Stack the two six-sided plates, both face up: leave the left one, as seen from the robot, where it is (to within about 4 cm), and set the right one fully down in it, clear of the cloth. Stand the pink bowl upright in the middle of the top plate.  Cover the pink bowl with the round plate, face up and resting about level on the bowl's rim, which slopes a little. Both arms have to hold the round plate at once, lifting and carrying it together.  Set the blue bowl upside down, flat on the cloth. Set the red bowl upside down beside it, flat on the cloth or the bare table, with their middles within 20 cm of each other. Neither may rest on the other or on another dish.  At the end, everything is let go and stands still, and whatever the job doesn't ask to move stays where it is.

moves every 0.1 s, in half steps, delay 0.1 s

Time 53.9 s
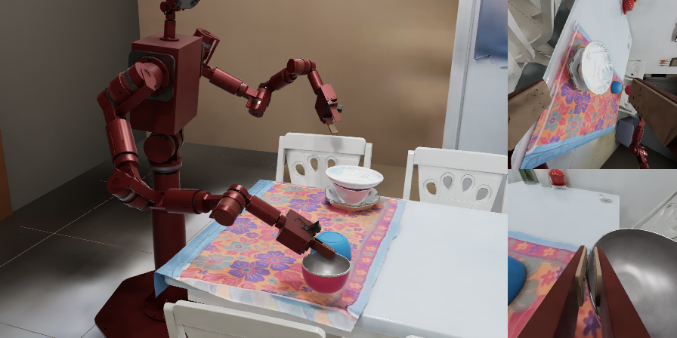C520 R553686599584550482483492402005e424660635 L579655792530564429505425434073e513643889 E469553

R500498500506504498496
R499496499509508495496
R497488497519514491496
R495482497529518488496
R492476497538524482496
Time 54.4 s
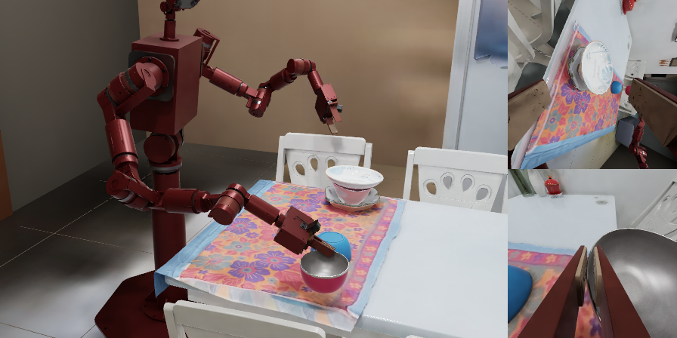C520 R553683598585548480475504403005e423660636 L579655792530564429505425434073e513643889 E469553

R492474497545530479496
R492474497550532477496
R490478495551534476496
R490484495550534477496
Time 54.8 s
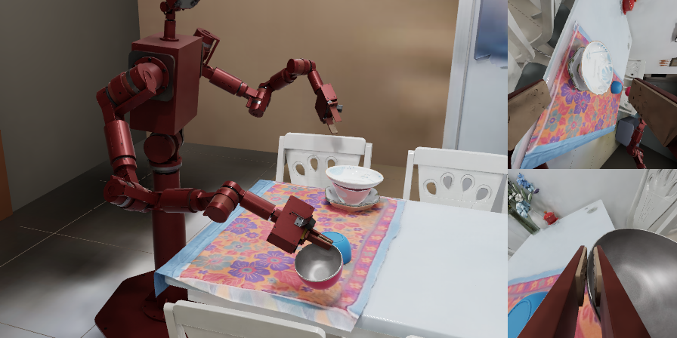C520 R551677597588542476458542419005e422664641 L579655792530564429505425434073e513643889 E469553

R492488497550532477496
R490494495551532476496
R489498496551534476496
R489500496551534476496
